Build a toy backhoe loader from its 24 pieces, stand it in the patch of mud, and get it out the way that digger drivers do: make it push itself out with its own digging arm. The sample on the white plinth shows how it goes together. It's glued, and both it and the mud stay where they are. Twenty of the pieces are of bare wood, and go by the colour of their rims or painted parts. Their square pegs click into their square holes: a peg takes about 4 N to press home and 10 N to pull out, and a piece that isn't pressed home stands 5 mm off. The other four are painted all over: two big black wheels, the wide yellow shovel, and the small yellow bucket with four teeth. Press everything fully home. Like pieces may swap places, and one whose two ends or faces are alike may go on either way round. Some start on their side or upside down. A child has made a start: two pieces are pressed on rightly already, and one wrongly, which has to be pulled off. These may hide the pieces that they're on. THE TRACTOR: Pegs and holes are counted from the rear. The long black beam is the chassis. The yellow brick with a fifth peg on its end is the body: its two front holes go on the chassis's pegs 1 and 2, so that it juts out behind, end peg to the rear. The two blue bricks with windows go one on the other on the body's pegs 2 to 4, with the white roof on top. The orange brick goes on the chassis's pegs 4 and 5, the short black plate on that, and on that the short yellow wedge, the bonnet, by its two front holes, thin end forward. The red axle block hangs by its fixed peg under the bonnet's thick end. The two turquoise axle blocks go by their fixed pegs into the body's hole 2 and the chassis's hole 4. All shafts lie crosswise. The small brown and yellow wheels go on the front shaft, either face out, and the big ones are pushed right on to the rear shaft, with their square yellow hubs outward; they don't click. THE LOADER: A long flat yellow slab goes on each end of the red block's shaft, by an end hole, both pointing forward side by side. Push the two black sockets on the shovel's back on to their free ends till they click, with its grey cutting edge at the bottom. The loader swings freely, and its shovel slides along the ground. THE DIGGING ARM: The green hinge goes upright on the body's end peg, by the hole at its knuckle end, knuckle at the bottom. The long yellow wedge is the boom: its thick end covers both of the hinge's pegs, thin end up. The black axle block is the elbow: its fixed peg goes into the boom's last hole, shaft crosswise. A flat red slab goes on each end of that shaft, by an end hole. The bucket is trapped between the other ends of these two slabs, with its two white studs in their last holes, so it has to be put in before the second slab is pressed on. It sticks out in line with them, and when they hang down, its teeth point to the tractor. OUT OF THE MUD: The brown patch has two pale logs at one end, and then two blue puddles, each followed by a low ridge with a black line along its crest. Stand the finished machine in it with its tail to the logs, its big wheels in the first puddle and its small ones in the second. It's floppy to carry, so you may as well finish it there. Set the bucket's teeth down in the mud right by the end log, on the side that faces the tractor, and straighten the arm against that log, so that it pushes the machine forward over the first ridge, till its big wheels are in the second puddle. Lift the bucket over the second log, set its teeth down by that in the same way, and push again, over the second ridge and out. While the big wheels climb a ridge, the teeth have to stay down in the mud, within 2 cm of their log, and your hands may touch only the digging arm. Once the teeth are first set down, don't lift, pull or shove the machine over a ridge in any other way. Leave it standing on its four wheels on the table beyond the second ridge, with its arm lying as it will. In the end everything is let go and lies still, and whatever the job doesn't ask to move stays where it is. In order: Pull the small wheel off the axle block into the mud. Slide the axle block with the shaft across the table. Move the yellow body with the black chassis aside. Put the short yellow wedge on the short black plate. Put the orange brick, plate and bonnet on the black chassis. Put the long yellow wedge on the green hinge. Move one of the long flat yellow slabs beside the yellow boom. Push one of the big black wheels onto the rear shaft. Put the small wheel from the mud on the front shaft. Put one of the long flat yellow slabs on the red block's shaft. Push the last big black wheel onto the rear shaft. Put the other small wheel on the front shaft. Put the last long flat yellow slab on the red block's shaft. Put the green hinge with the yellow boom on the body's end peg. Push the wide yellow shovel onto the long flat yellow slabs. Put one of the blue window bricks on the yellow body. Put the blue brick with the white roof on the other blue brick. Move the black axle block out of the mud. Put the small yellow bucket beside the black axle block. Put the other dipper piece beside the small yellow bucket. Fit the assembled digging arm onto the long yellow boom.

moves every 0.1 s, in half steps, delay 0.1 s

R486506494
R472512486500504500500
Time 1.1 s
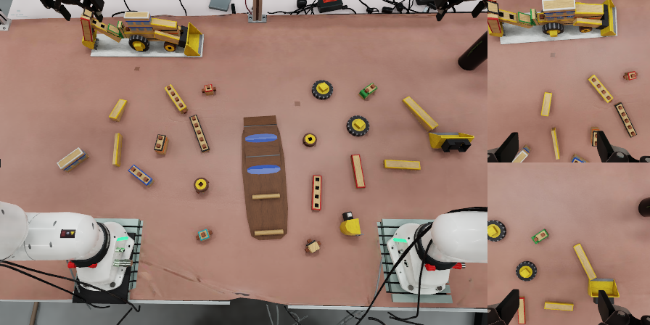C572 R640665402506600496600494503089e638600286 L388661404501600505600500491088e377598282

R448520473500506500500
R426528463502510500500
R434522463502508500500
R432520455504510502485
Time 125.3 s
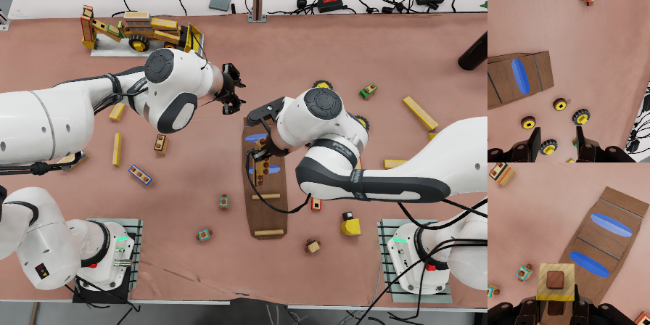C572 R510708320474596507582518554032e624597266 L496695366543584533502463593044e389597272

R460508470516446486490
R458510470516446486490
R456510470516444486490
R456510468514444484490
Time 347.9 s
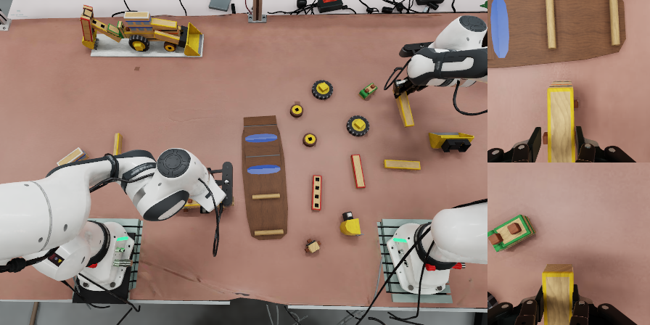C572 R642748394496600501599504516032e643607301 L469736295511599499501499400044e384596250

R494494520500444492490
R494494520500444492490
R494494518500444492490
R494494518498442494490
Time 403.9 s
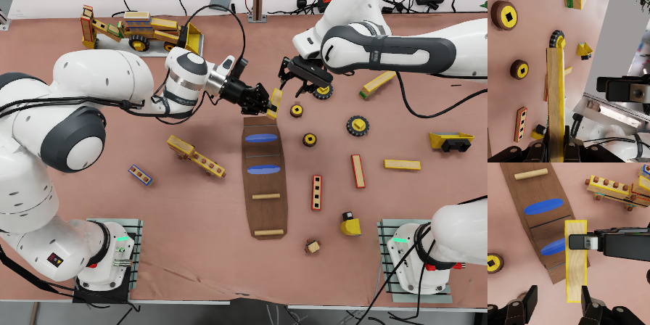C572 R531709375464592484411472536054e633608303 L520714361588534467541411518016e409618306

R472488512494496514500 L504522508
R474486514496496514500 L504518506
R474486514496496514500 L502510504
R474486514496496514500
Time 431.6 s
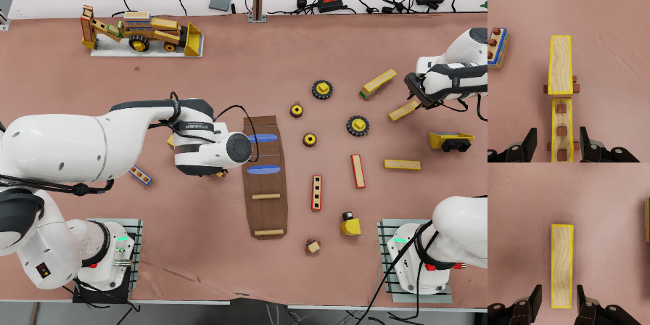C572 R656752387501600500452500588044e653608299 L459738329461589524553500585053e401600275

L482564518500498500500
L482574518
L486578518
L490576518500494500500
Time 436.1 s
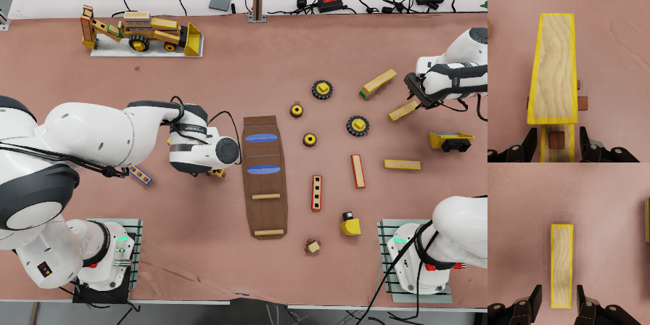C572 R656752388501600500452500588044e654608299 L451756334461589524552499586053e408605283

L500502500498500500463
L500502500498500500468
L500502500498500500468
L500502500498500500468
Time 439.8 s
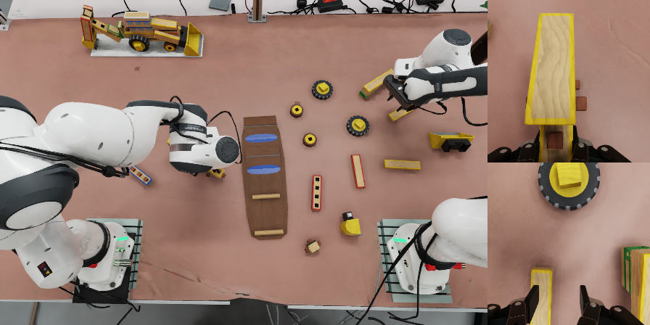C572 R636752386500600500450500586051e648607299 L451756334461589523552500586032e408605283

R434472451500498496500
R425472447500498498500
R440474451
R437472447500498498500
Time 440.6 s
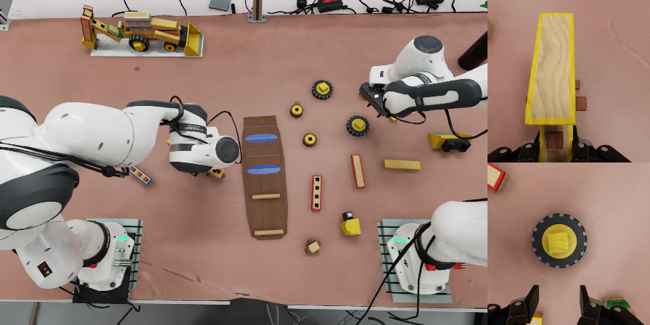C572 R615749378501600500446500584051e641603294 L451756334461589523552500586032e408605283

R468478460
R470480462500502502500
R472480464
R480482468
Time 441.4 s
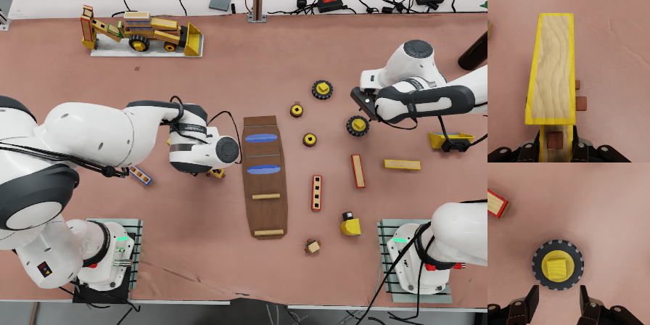C572 R607747373500600500445500584051e638602291 L451756334461589523552500586032e408605283

R486484472
R486484472
R490484474
R494484476
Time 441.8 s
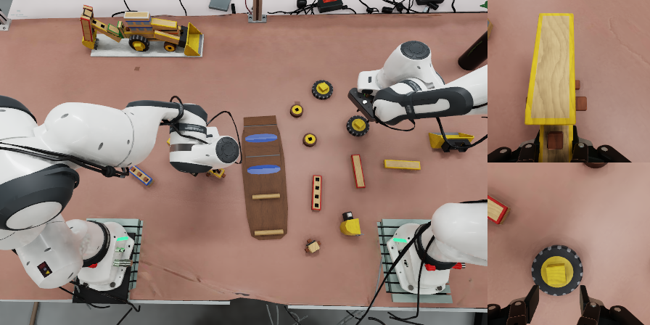C572 R605747372500600500445500584051e637602291 L451756334461589523552500586032e408605283

R498484478
R498484478
R500484482
R502486488
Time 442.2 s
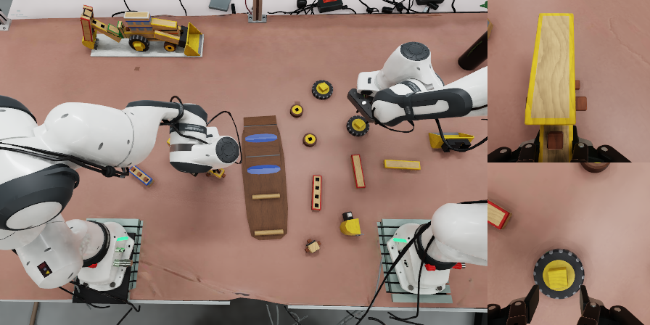C572 R604746371500600500447500585051e636601289 L451756334461589523552500586032e408605283

R502492494
hold
hold
R498506504
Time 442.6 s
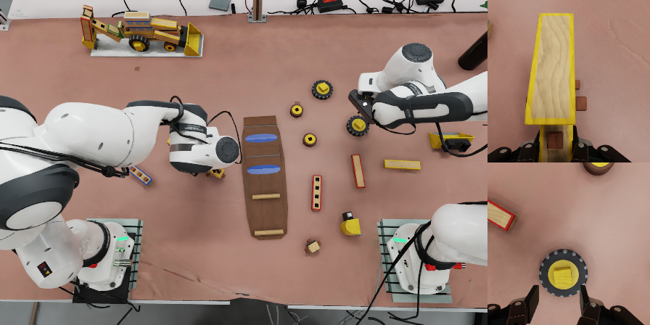C572 R605744369501600501447500585051e635600286 L451756334461589523552500586032e408605283

R498506504
R498506504
R498506504
R498506504
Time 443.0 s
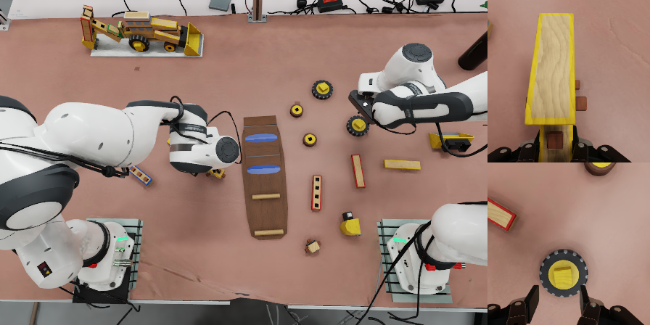C572 R605744369501600501446500584051e635600286 L451756334461589523552500586032e408605283

R498506504
R498506504
R498504504
R500502506
R500500508
R500500506
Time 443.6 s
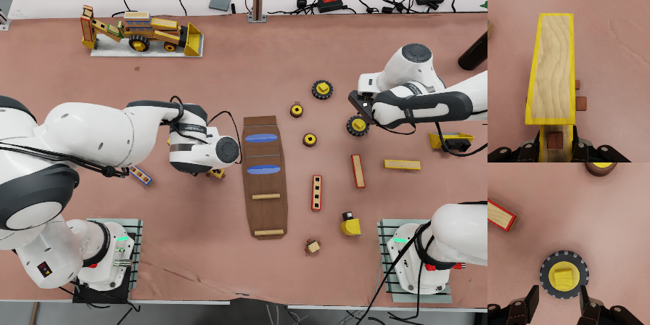C572 R605745369500600500446500584051e635600286 L451756334461589523552500586032e408605283

R500500504
hold
hold
hold
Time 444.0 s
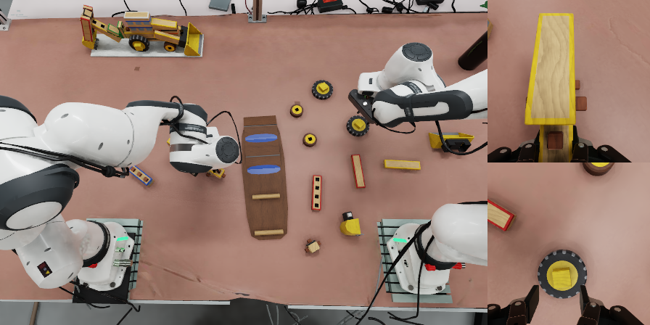C572 R604745369500600500447500584051e635600287 L451756334461589523552500586032e408605283

hold
R500504500500494500500
R502510500500492500500
R504526502500486500500
R504538502500484500500
R506550506502482500500
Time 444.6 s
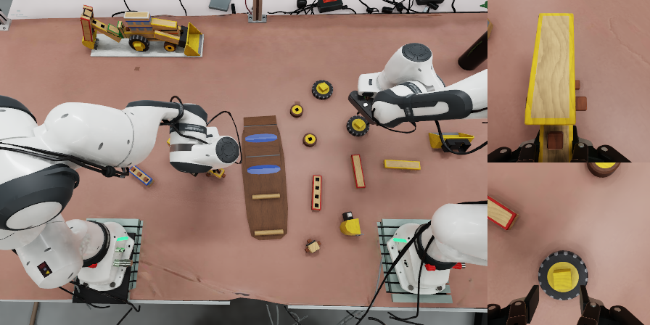C572 R604746369500600499443500582051e636601288 L451756334461589523552500586032e408605283

R506554506502484500500
R504550506502486500500
R502542506502490500500
R498534506504492498500
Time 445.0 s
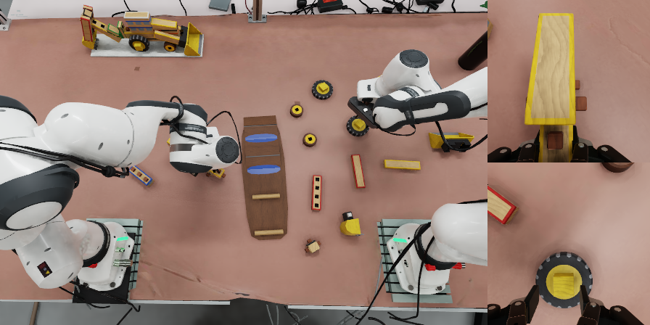C572 R606753369499600498438500578051e638603294 L451756334461589523552500586032e408605283

R498526508504494498500
R496520506504496498500
R494518504
R494518504
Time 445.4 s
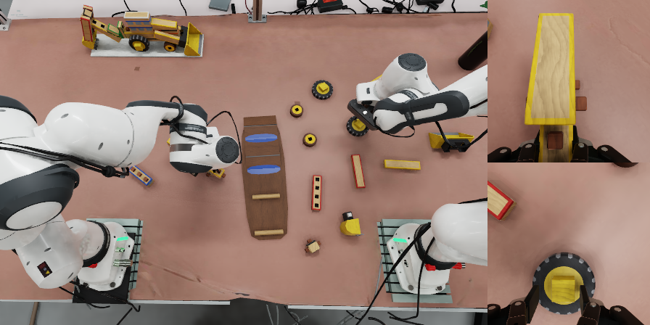C572 R606757369498600498436500577051e640605298 L451756334461589523552500586032e408605283

R494518504
R494516504504502496500
R494512504504502496500
R494506504504502496500
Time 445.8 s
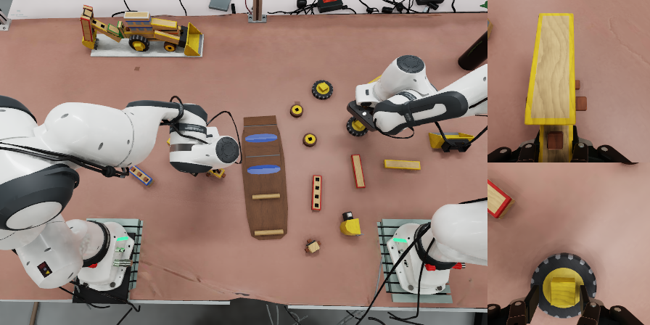C572 R606759369498600498435500576051e640606300 L451756334461589523552500586032e408605283

R494504504
R494502502504502496500
R494502502
R494502500
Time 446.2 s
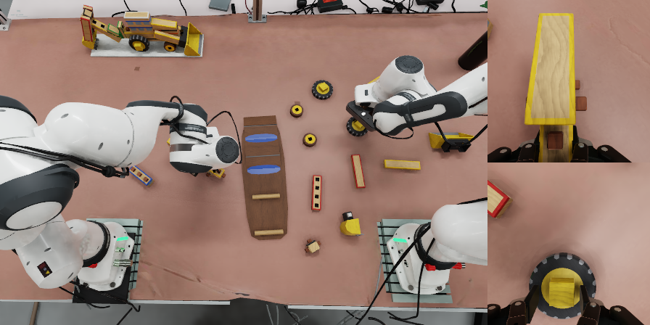C572 R606760370499600499435500576051e640607300 L451756334461589523552500586032e408605283

R496502500
hold
hold
hold
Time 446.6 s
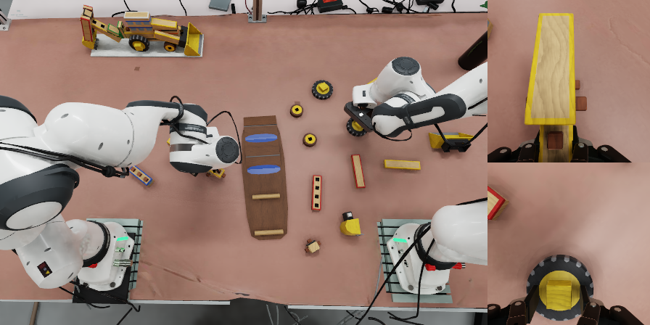C572 R605760370500600500436500577051e639607300 L451756334461589523552500586032e408605283

hold
R500500500500500500460
R500500500500500500460
R500500500500500500460
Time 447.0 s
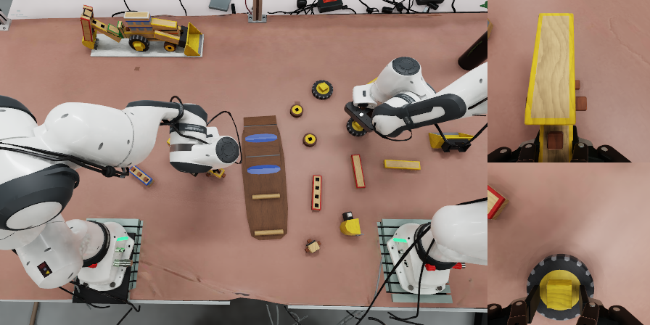C572 R605760370500600500436500577049e639607301 L451756334461589523552500586032e408605283

R500500498500500500468
R500496498500500500472
R500496498500500500472
R500496498500500500472
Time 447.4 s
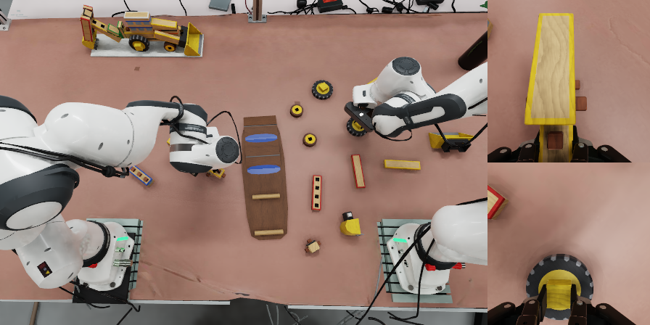C572 R605760370500600500436500577028e639607301 L451756334461589523552500586032e408605283

R500496498
R500496498
R500496498
R500496498
R500496498
R500496498
R500496498
R500496498
R502496498
R504496498
R504496498
R504496498
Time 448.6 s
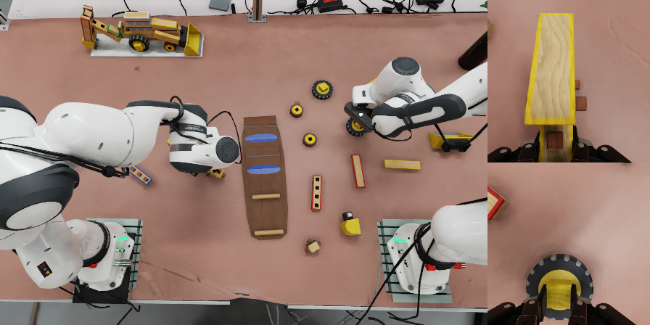C572 R605760370500600500436500577028e639607301 L451756334461589523552500586032e408605283

R502496498
R502496496
R502498496
R502498496
hold
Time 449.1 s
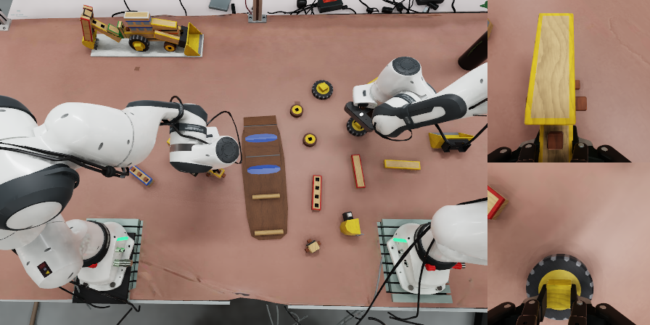C572 R605759370500600500436500577028e640607300 L451756334461589523552500586032e408605283

hold
hold
hold
hold
R498484500
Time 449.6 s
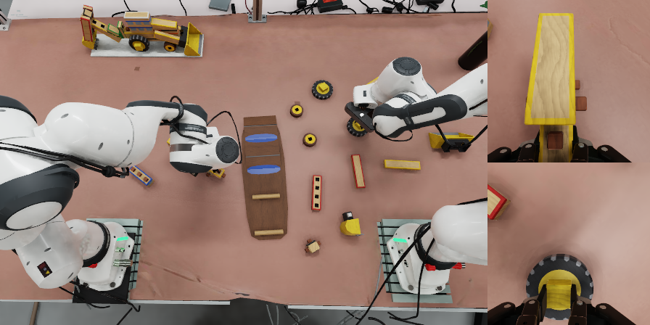C572 R606759370500600500436500577028e639606300 L451756334461589523552500586032e408605283

R498466500
R488448506492506500490
R482436512486514500490
R466438522478524500490
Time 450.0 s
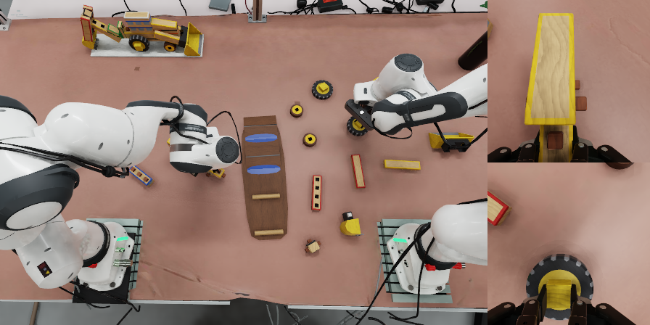C572 R604755369499600498439501579028e639605297 L451756334461589523552500586032e408605283

R452446534474530500490
R442456539468536500490
R434468543466542502490
R424480543464544504490
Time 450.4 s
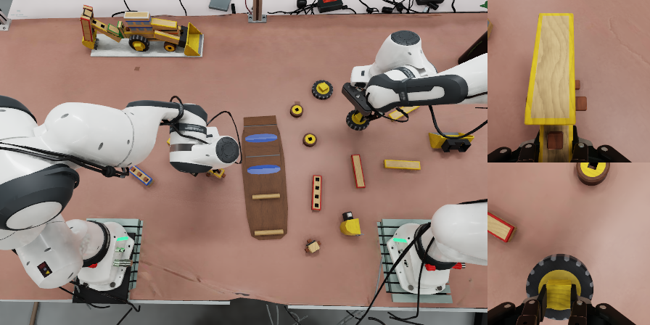C572 R600745370500599485452513587028e637604296 L451756334461589523552500586032e408605283

R420488545462544506490
R420494545460544506490
R424494545460546504490
R426494547460546502490
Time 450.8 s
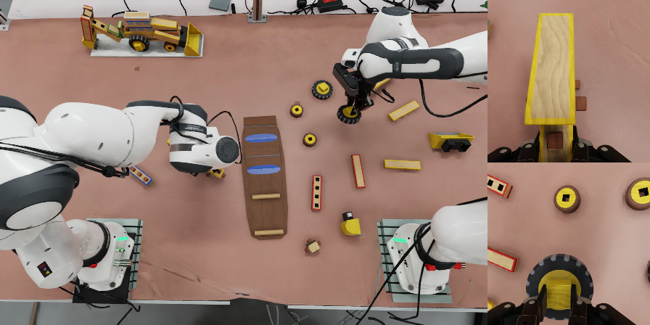C572 R589738373494595469471528592028e637609303 L451756334461589523552500586032e408605283

R426494545460546502490
R426492543460546502490
R428492541460546500490
R430494541460546500490
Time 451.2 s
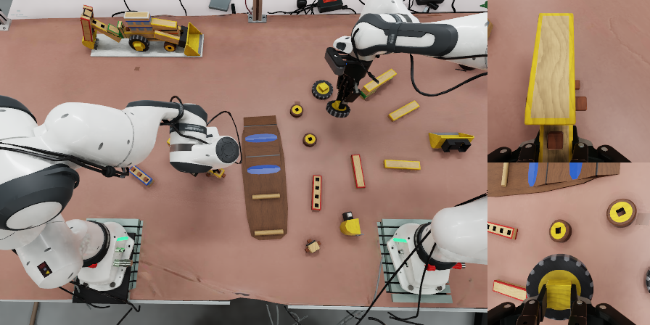C572 R578732376484587454491545589028e637616313 L451756334461589523552500586032e408605283

R430494539460546498490
R430496537460546498490
R428498535460546498490
R428498533460546498490
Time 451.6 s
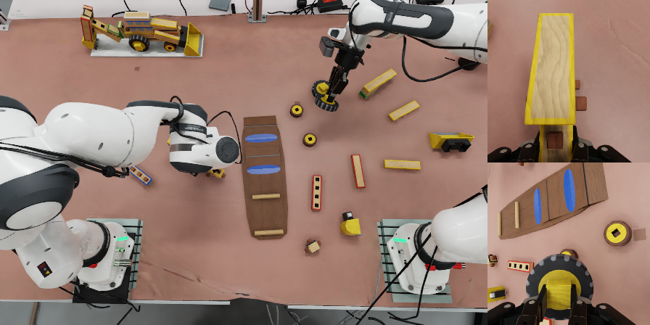C572 R567726379472578444510560579028e636623320 L451756334461589523552500586032e408605283

R430498531460544496490
R432500529460544496490
R430500529460544496490
R430500525458544496490
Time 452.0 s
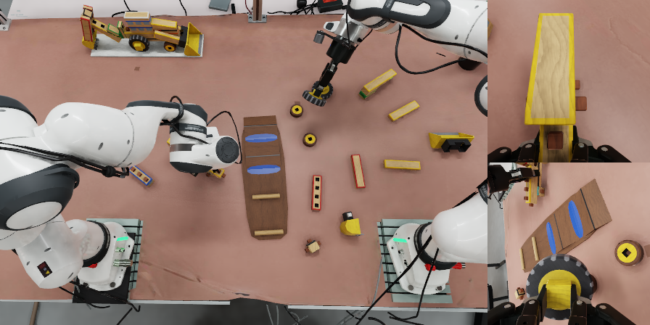C572 R557721380460568439523572565028e636629325 L451756334461589523552500586032e408605283

R430500523458544496490 Le508502492
R430500521458544496490 Le508502492
R428500519458544496490
R426502519460546496490
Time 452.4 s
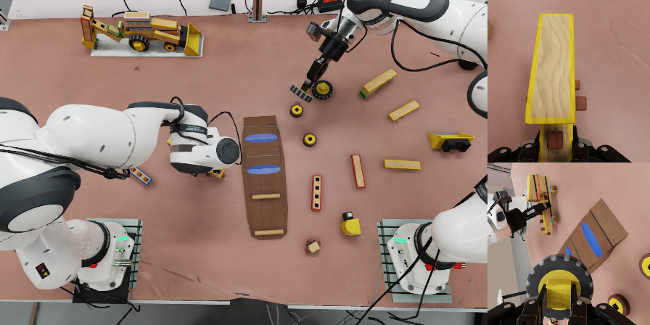C572 R545716382446556437535583544028e635632327 L451756334461589524552500585032e409605283

R424504519460546496490
R424506513460546494490
R424508507460546494490
R428510503462544494490
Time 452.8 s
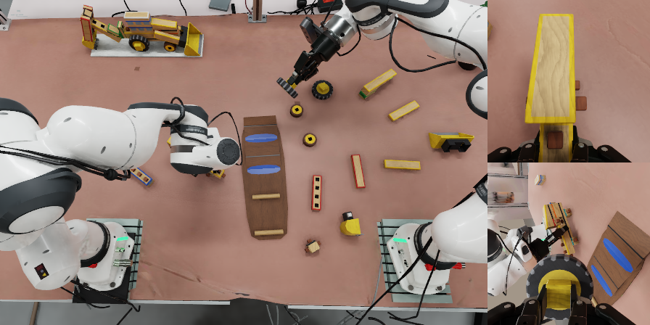C572 R532709383431542442541590516028e634633327 L451756334461589524552500585032e409605282

R436510499464542494490
R446514495468536492490
R456518494472532490490
R466526494480522490490
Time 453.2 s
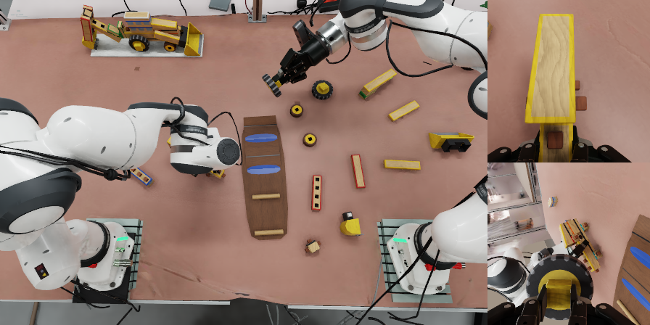C572 R520705382420532449541591493028e633631327 L451756334461589524552500585032e409605282

R474532494486516490490
R482536496492512492490
R488538500494508492490
R496536502496508492490 L500486502
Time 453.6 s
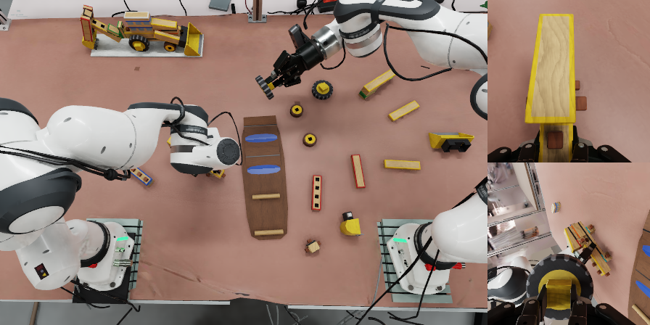C572 R515705380418530452542590486028e633630325 L451756334461589524552500585032e409605282

R500534506496506494490 L502468502
R504532510496506494490 L514448520492504494490
R504530510496506494490 L526428536488508490490
R504530510496506494490 L526426538490510490490
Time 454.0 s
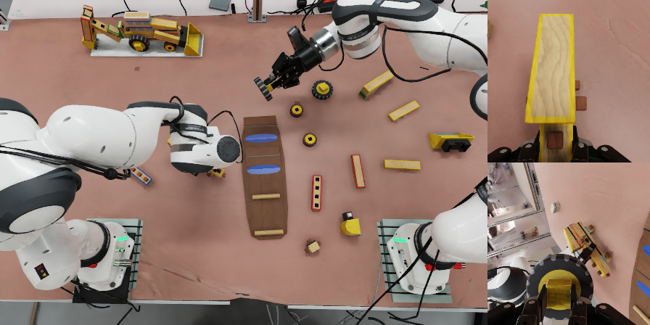C572 R514706379418530452542590485028e632630325 L452756335462590522552501585032e409605282

R504530510496506494490 L531422554490512486490
R504528508496504494490 L535422560488514482490
R504522506496504496490 L543422566484518478490
R500514506 L533432554488514482490
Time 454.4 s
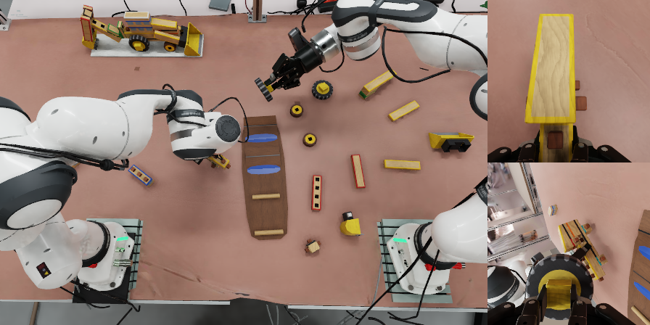C572 R515708380417532454543589483028e632630325 L458750342468593518557503582032e407605284

R496508504 L535432558490516482490
R496502502 L539432560492518480490
R496500502 L549430566490522476490
R496500504 L539438556494518480490
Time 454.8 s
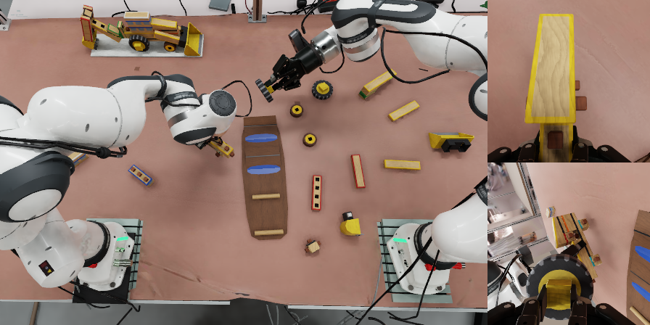C572 R515710380417532454544588482028e632630325 L463745352478596514563503578032e405605286

R498500504 L539440560496518480490
R498500504 L543442562496520478490
R498498504 L551440571496522474490
R498498504 L543448558498518480490
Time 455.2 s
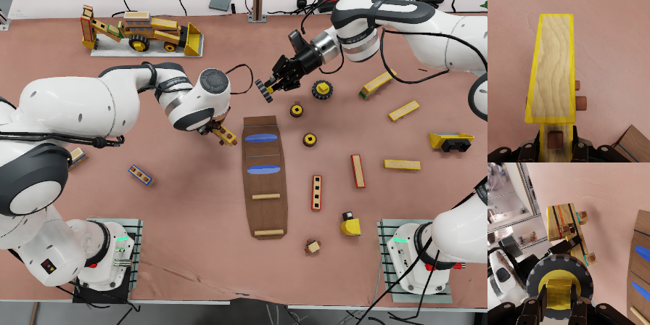C572 R515710380417532454544588482028e632630325 L467740360487598513569500573032e404605287

R498496504 L543450564500518480490
L549448566502520478490
L557444575504524474490
L547450562504520478490
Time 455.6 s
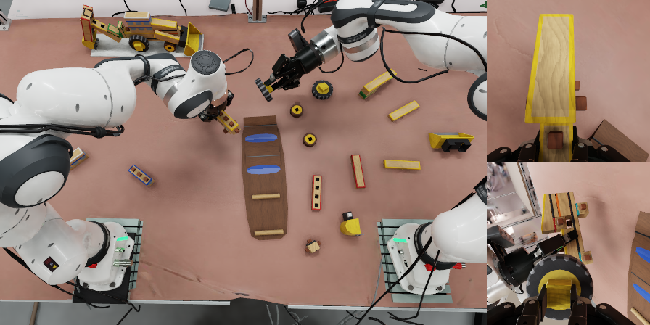C572 R514710381417532454544588482028e632630326 L473735370499599513575492566032e403606290

L545448566506520480490
L547446566508520480490
L549444566508520478490
L539450550506516482490
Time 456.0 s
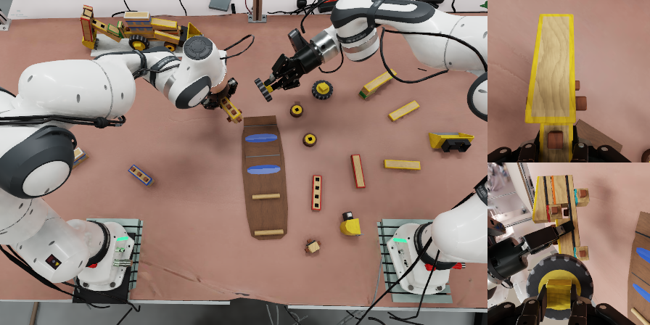C572 R514710381417532454544588482028e632631326 L478731380510598515579483558032e403607294

L536454544506514484490
L532456540508514486490
L534454536508512486490
L530454534508512486490
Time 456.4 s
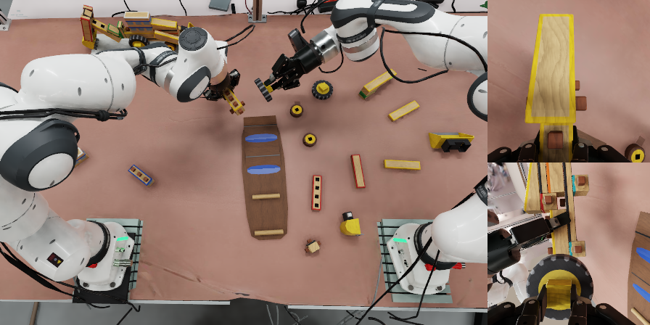C572 R514710381417532454544588482028e632631326 L481729386515597517581478554032e403609296

L526458524506510490490
L522458522504508490490
L522460520504508490490
L524458522504508490490
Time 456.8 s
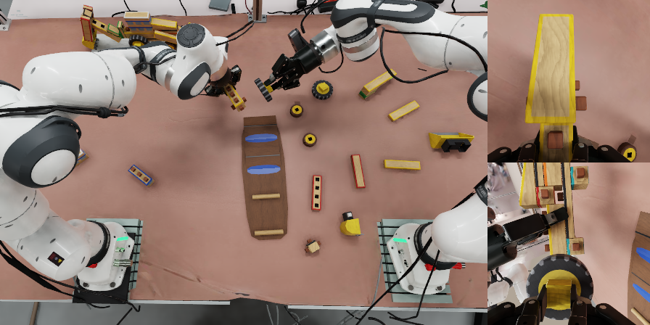C572 R514710381417532454544588482028e632631326 L483728389519596518582474550032e403609298

L522460520504508490490
L522460520506508490490
L522458520506508490490
L520460514504506492490
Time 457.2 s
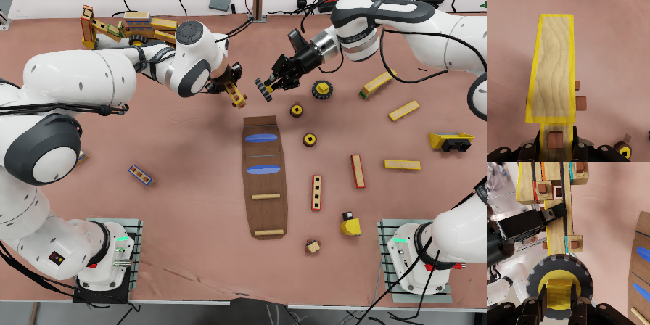C572 R514709381417532454544588482028e632631326 L484727392522596519583472549032e403610299

L518462510504506492490
L516462508502504494490
L516462506502504494490
L514462506502504494490
